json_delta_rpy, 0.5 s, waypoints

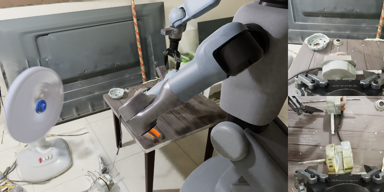R 575 -205 572, 0 10 -100, 99 -16 -2, 103. L 558 2 500, 77 -13 -62, -16 -99 1, 103. Camera -285 779 1196, 63 -57 -53, -67 -74 0

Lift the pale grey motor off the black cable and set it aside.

{"right": {"position": {"x": 0.4, "y": 0.1, "z": 0.5}, "rotation": {"roll": -0.1, "pitch": 0.0, "yaw": 0.0}}, "left": {"position": {"x": 41.2, "y": -3.3, "z": -33.1}, "rotation": {"roll": 0.4, "pitch": -0.1, "yaw": 0.4}, "grip": 0.96}}
